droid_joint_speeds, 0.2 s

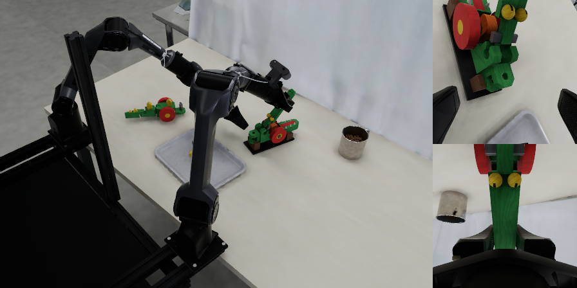R joints 12 113 -76 -66 36 94, 496 -179 155, 74 -22 -64, 30 95 2, 28. L joints -36 125 -78 -90 29 68, 371 -105 94, 24 -77 -59, -53 -61 59, 99. Camera -424 -796 967, 52 52 -68, 71 -70 0

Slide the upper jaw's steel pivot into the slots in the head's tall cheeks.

[0.02, -0.01, 0.06, -0.07, -0.01, 0.10, 0.99, 0.00, 0.00, 0.00, 0.00, 0.00, 0.00, 0.00]
